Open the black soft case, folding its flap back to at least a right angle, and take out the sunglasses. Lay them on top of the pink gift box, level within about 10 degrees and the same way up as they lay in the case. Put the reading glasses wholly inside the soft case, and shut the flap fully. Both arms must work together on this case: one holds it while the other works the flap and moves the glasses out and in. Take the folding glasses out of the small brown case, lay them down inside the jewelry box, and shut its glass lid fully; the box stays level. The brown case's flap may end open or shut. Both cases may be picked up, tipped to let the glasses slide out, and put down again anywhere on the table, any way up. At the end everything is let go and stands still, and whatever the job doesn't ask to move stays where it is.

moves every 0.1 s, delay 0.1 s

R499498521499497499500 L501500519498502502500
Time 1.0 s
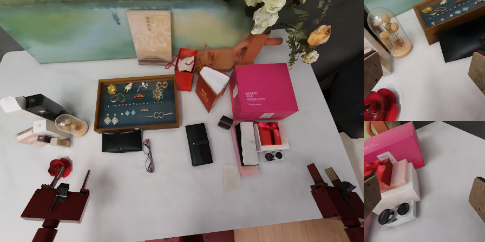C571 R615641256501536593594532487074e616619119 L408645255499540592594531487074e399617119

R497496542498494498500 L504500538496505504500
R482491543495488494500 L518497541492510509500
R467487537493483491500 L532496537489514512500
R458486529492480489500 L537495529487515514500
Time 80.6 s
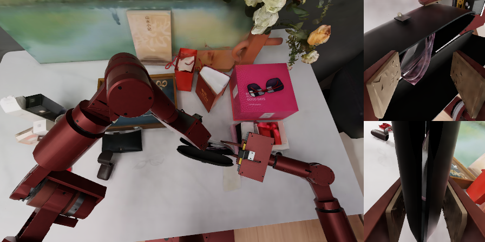C571 R533640274409524533523465591025e620635183 L511618273549583474563445445042e426587245

R500501498 L483492503505495491500e463517495
L480488501508492486500e451529488
L477488501509492485500
L478488500509492485500
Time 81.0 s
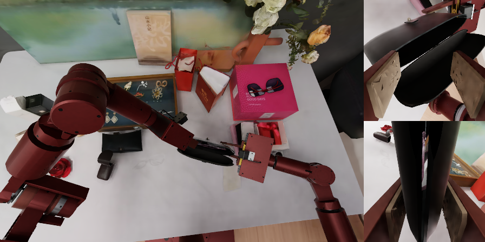C571 R533640274408524532523467591025e620635183 L504614274563577485558441444042e414593243

L484492500507494489500
L490496500504496494500
L495499500501498497500
hold
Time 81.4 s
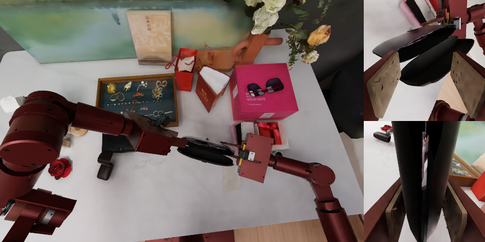C571 R533640274408524532523467592025e620635183 L498610274574568496554438443042e403602236

hold
hold
R500500500501500500490 L498500496501499499460
R499500500502500500490 L496501493501498499460
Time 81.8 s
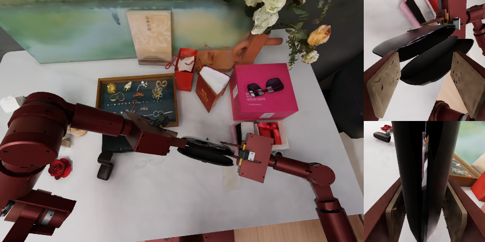C571 R533640274408524532523467591025e620635183 L498610273574567497554438443015e401605233

R499499499505500499490 L491504484502498497484
R499499499507500498490 L488506476503497495500
R498498499509500498490 L489518465503495493500
R498498499511500498490 L493526458504494491500
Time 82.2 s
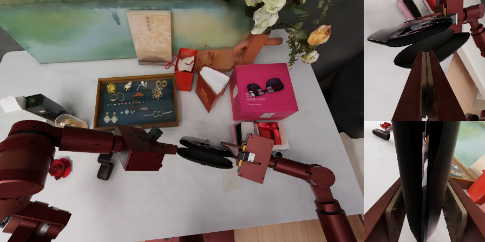C571 R533640273409523534522457588025e620635181 L494614263579561504552436443000e396614221

R498498498511500497490 L505535464504495491500
R498497498512500497490 L518541472505496491500
R498497498512500497490 L524528487508498494500e517524455
R498498497512500497490 L528515501510500496500e523513478
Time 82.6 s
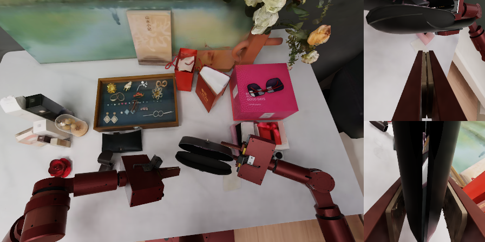C571 R533639273410522539520442579025e620635178 L500627252586550514547436439000e394627199

R498498498512500497490 L517494503511500497500
R498497498512500497490 L503481501511500497500
R497497497513500497490 L499482505512500497500
R497497497512500497490 L499485508512500497500
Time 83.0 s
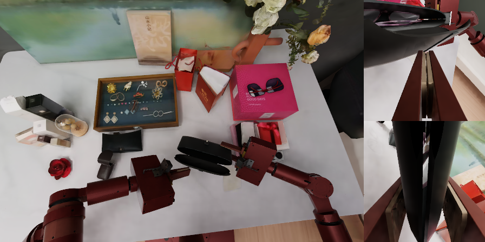C571 R532638272411519542517429568025e619636175 L504623253588543521544445429000e398630194

R498497497512500497490 L500489510511500497500
R498497496512500498490 L502493512511500497500
R497497496512500498490 L502496514512500497500e503503493
R497497497512500497490 L501498514512499497500e503503492
